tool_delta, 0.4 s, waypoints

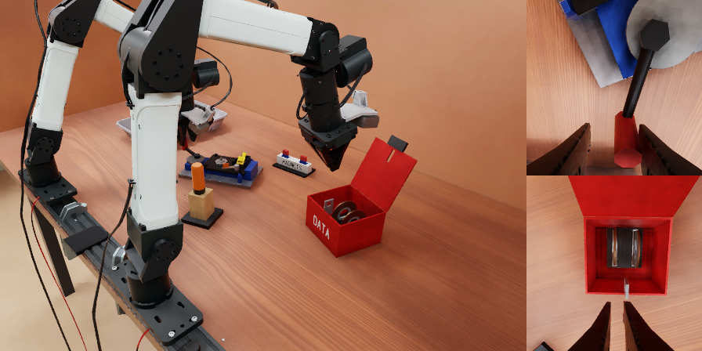R 134 347 658, 25 96 13, 42 1 -91, 11. L -213 454 999, 0 100 0, -66 0 -75, 35. Camera 521, 0 50 87, 100 0 0

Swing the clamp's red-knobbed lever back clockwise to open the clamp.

R499500499500500500499 L508475495503500524499
